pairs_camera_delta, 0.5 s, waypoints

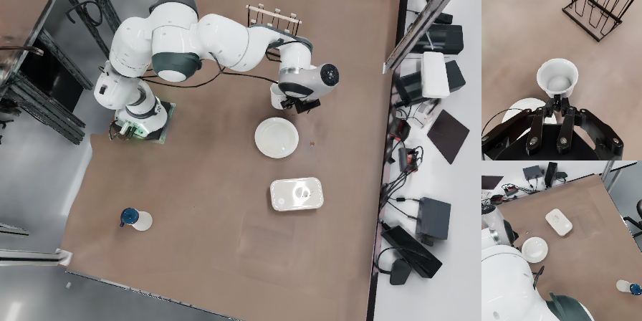R 201 -237 1278, -19 5 98, 87 -45 19, 14. Camera 1229, 0 -31 -95

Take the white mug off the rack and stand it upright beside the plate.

position x=+18 y=+4 z=+36 rotation rx=+16.4 ry=-6.8 rz=+1.0 grip=-14
